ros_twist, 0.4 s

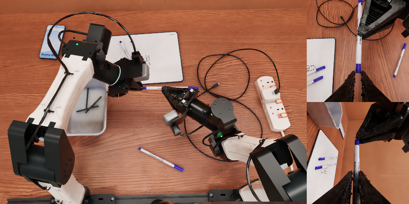R 319 -21 175, 61 79 -5, 7 1 100, 8. L 331 60 182, -4 -67 -74, -100 3 3, 7. Camera 7 24 905, 35 -1 -93, -3 -100 0

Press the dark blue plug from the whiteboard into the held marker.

right_twist: {linear: {x: 0.005, y: -0.006, z: 0.001}, angular: {x: -0.01, y: -0.01, z: -0.04}}
right_gripper: {position: 0.002}
left_twist: {linear: {x: 0.001, y: 0.004, z: -0.004}, angular: {x: 0.03, y: 0.00, z: 0.02}}
left_gripper: {position: 0.001}
